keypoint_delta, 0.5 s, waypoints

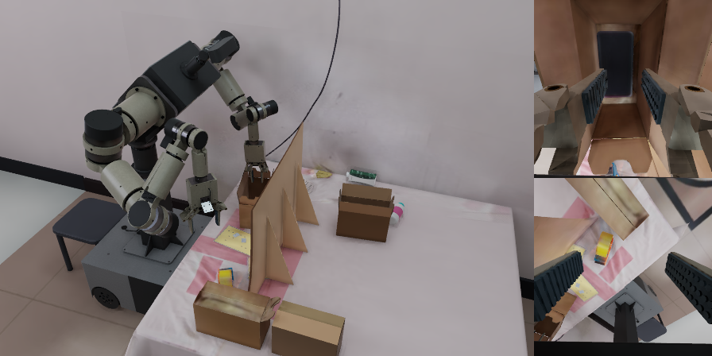R -191 943 1106, -2 100 -1, -90 -2 -44, 76. L -42 1146 1669, 6 100 2, 99 -5 -14, 34. Camera 1325, 0 56 83, 100 0 0

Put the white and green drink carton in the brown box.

L525458501536476440547494421
